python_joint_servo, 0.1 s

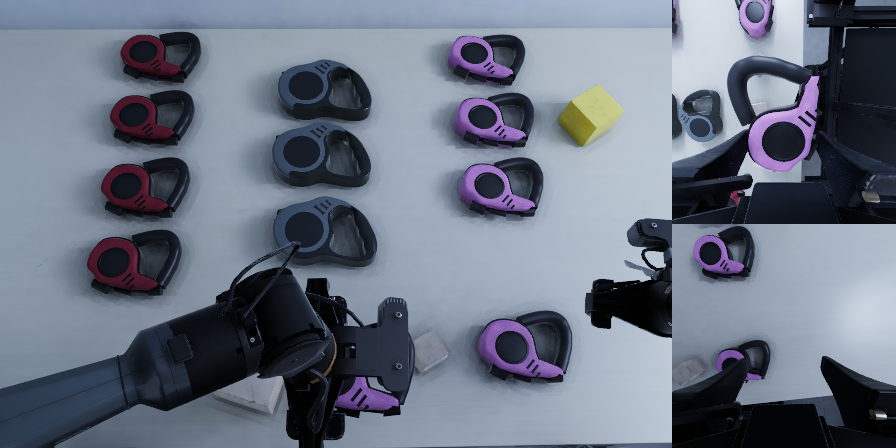R joints -22 69 -36 7 49 -23, 206 -373 130, 25 -1 -97, -9 -100 -1, 99. L joints -65 89 -70 -7 66 30, 114 0 193, 0 -18 -98, -100 3 0, 84. Camera 1 5 851, 40 -2 -92, 0 -100 2
right.servo_j([-0.386, 1.204, -0.625, 0.120, 0.847, -0.410])
right.gripper.move(0.099)
left.servo_j([-1.138, 1.561, -1.215, -0.128, 1.148, 0.527])
left.gripper.move(0.084)

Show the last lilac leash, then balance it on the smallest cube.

right.gripper.move(0.100)
left.servo_j([-1.172, 1.727, -1.352, -0.074, 1.128, 0.194])
left.gripper.move(0.044)
